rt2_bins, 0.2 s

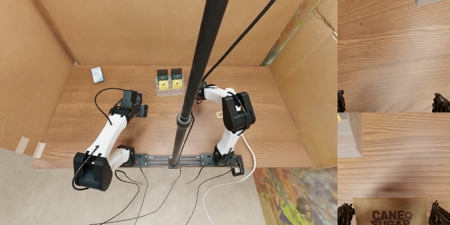R 408 -139 77, 49 3 -87, 5 -100 -1, 64. L 266 203 152, 57 -10 -82, -18 -98 0, 76. Camera -170 41 899, 48 -1 -88, -1 -100 1

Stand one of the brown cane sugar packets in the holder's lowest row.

0 136 140 131 128 110 130 74 128 128 128 128 128 128 28
